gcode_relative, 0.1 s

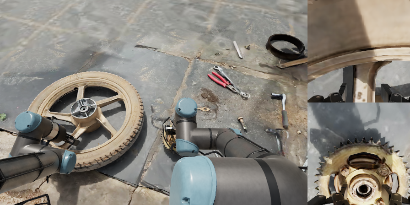R 510 -127 64, 21 1 -98, -6 100 0, 60. L 429 370 61, 32 -12 -94, 37 93 0, 60. Camera -29 -69 966, 63 7 -78, 12 -99 0

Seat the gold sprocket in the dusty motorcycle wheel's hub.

T1 G91 G1 X-0.4 Y-0.1 Z-0.1 A0.0 B0.0 C0.0 S60.2
T2 G91 G1 X0.0 Y0.0 Z0.0 A0.0 B0.0 C0.0 S59.6
